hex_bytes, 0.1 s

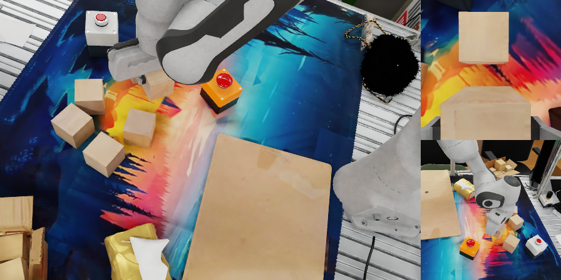R -8 641 500, 0 100 1, 89 -1 46, 58. Camera 737, 15 87 47, 98 -17 0

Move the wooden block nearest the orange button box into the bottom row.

7FB7FE800800800800C74
